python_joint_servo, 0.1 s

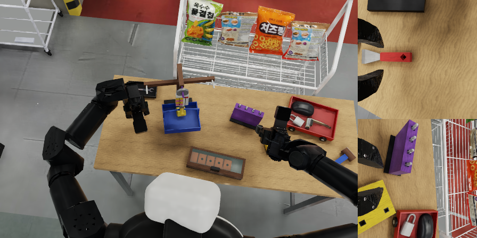R joints 79 -107 -57 -117 -122 11 -47, 503 -318 117, 58 -6 -81, -11 -99 -1, 39. L joints -61 36 -59 -69 -42 -43 -80, 533 221 64, 13 4 -99, -31 95 0, 47. Camera -8 16 1328, 39 2 -92, 9 -100 2
right.servo_j([1.375, -1.875, -0.998, -2.049, -2.133, 0.200, -0.821])
right.gripper.move(0.039)
left.servo_j([-1.072, 0.624, -1.032, -1.205, -0.728, -0.749, -1.405])
left.gripper.move(0.047)

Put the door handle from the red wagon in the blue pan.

right.servo_j([1.350, -1.835, -0.991, -1.877, -2.142, 0.320, -0.707])
right.gripper.move(0.036)
left.gripper.move(0.048)
